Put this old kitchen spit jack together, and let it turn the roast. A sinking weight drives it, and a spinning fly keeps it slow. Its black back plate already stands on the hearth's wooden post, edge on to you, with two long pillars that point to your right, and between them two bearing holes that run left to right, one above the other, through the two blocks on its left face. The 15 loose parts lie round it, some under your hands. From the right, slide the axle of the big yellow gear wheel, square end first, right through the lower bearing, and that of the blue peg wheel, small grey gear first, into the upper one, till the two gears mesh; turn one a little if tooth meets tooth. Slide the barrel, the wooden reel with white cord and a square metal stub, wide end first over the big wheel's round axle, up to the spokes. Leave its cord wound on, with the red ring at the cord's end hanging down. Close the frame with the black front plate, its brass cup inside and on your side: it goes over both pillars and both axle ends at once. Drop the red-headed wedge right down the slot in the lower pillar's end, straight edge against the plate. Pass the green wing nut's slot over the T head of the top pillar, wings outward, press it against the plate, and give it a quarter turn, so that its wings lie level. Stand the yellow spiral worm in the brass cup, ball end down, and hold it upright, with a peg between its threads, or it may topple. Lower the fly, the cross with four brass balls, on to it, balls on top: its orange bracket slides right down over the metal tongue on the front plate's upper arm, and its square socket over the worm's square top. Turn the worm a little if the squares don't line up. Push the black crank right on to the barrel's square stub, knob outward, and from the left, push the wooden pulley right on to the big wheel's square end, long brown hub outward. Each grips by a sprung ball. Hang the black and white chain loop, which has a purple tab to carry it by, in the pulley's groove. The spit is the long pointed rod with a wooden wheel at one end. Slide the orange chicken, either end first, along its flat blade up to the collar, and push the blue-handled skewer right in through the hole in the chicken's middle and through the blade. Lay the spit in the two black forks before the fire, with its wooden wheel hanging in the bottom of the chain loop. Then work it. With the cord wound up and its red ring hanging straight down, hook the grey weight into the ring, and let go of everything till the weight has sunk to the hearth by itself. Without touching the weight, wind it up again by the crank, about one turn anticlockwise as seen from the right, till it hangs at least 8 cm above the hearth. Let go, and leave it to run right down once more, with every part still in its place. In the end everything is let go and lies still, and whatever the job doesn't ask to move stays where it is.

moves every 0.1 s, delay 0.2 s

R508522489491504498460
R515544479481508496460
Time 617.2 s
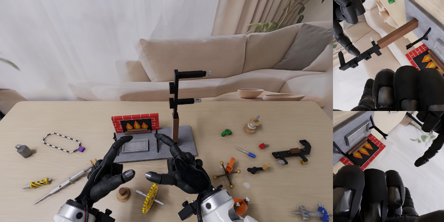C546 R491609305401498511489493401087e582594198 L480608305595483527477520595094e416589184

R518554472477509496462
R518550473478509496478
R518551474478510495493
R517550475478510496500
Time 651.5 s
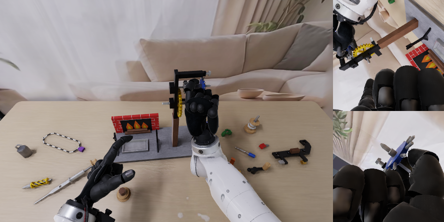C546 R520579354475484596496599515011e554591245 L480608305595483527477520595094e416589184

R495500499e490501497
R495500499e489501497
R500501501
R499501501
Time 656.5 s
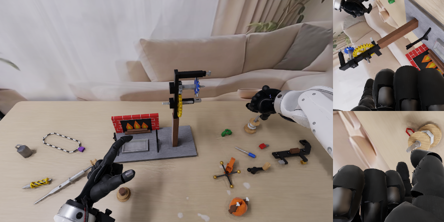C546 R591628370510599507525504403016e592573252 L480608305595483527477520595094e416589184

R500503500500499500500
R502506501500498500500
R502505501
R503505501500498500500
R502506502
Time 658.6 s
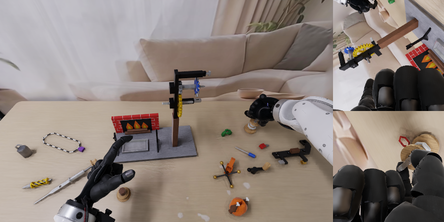C546 R593638370510599506532503405016e589570257 L480608305595483527477520595094e416589184

hold
R500499501500500500482
R500499501500500500482
hold
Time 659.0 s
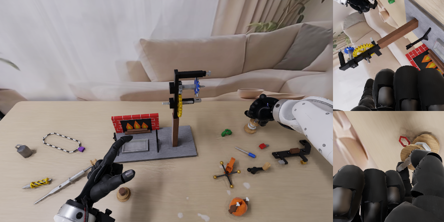C546 R593638371510599507532503405004e589570257 L480608305595483527477520595094e416589184

hold
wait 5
R500496500
R500492500
R500485500
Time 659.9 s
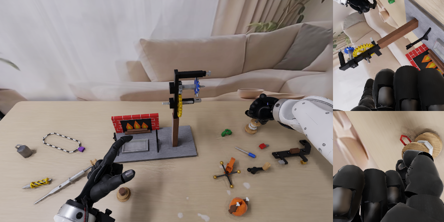C546 R593638371511599506532503405004e590570257 L480608305595483527477520595094e416589184

R501482500
R501480500
R500479500
R500487500
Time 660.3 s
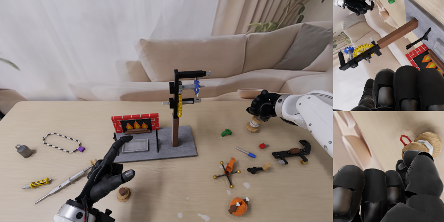C546 R593631371511599506532503405004e591570256 L480608305595483527477520595094e416589184

R500495501
hold
hold
R486481494497502514500
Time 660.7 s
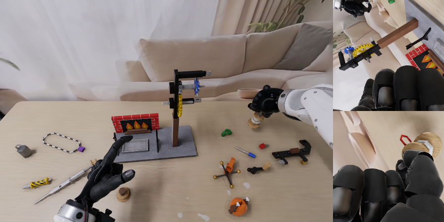C546 R593628371511599507532503405004e592570255 L480608305595483527477520595094e416589184

R471462489493503527500
R468449492494504530500
R467450492494504531500
R467457491494504531500e501500499
R468462490493504530500e504499497
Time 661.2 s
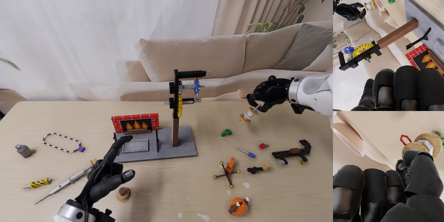C546 R579611366468595495526504404004e592570254 L480608305595483527477520595094e416589184

R471474488492503528500
R468479489493504530500
R467488488492504530500
R467492488492503530500
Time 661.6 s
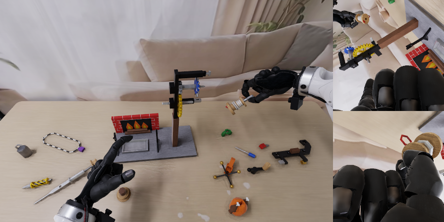C546 R565598361429569489519504402004e591573253 L480608305595483527477520595094e416589184

R465495488492504530500e490519486
R463496488492504530500e488521483
R464501489494502519500
R466501493497501509500
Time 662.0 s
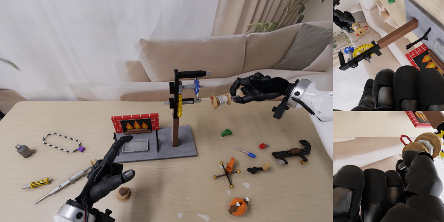C546 R550594357405530488513499401004e586580249 L480608305595483527477520595094e416589184

R482496497500500504500
R495498498
hold
hold
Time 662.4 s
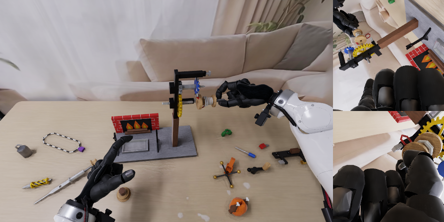C546 R541594355403522487512498401004e582584246 L480608305595483527477520595094e416589184

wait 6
R497499500501500500500
R494499500502501500500
R493500500
R493500499501501500500
R493500499
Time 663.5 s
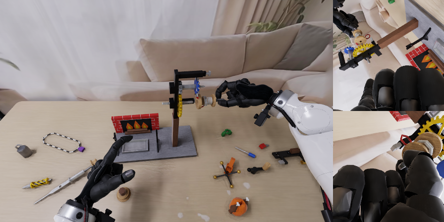C546 R540594355403522489512500401004e582585245 L480608305595483527477520595094e416589184

R493500499501500500500
R495500500
R495501500
R494501500
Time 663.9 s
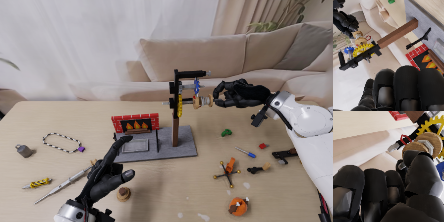C546 R538594354403522490511501401004e581586244 L480608305595483527477520595094e416589184

R493501499
R492501499
R491501499
R492501500
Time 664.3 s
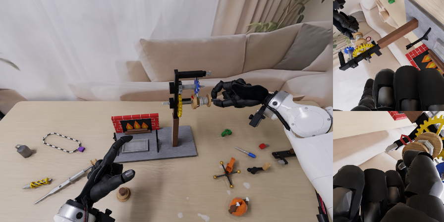C546 R536594354403522490511501401004e580586244 L480608305595483527477520595094e416589184

R492501500
R492501499
R492501499
R492501499
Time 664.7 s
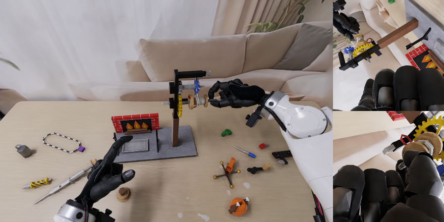C546 R534594354403522490511501401004e580587243 L480608305595483527477520595094e416589184

R491501499
R492501500
R492501500
R492501499
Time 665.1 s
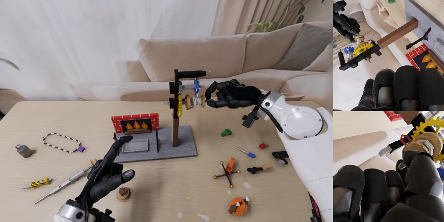C546 R531594354403522490511501401004e579588243 L480608305595483527477520595094e416589184

R492501499
R493501499
R492501499
R492501500
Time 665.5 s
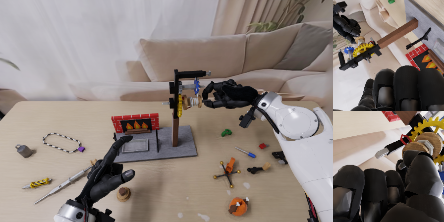C546 R529594353403522490511501401004e578588243 L480608305595483527477520595094e416589184

R493501499
R496501499
R497501500
R497501500
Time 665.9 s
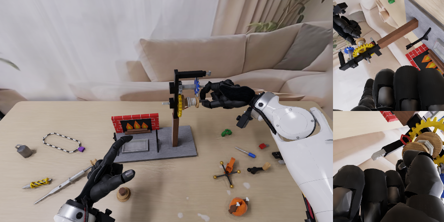C546 R527594353403522490511501401004e577588242 L480608305595483527477520595094e416589184

R497501500
hold
hold
hold
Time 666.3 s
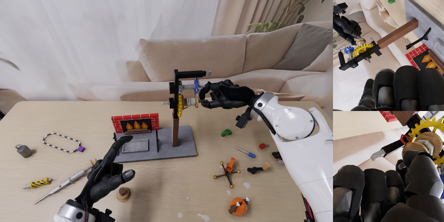C546 R527594353403522490511501401004e577588242 L480608305595483527477520595094e416589184

R499501500500500500526
R499500500500500500526
R500500500500500500513
R502500500
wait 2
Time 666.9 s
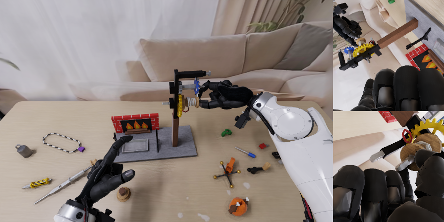C546 R526594353403522489511501401023e577588243 L480608305595483527477520595094e416589184

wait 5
R515496502
R529493503
R544500503500500494500
R548510500499499489500
R553520497498498483500
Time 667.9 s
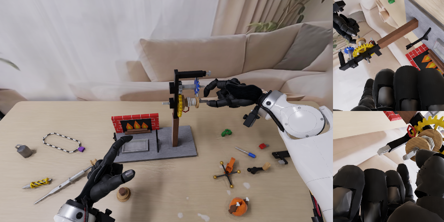C546 R537593353404525489512501401024e582586243 L480608305595483527477520595094e416589184

R554527495498498478500
R554530494498498477500
R553530493498497477500
R554530493497497477500
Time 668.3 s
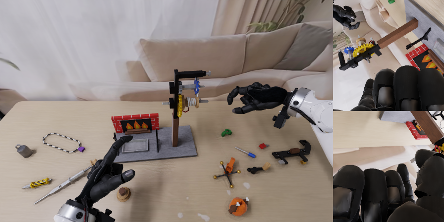C546 R559603351416552485514495401024e591579244 L480608305595483527477520595094e416589184

R553529493497497477500
R553530493497497478500e519480502
R552529493498497478500e518480502
R554532492497497476500
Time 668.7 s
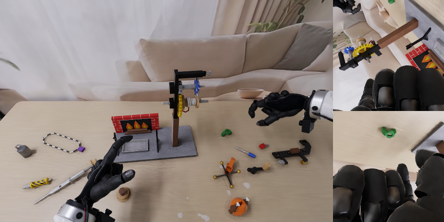C546 R581616349438576480515487402024e598573245 L480608305595483527477520595094e416589184

R552531492497497477500
R552530492498497478500
R552530492498497478500
R551531491497498478500e506486505
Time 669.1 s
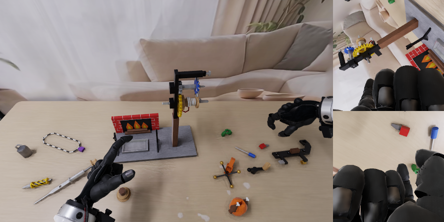C546 R605629346470592476514480403024e603567247 L480608305595483527477520595094e416589184

R552530492497498478500e504487507
R533519493497498486500
R508507497498500497500
hold
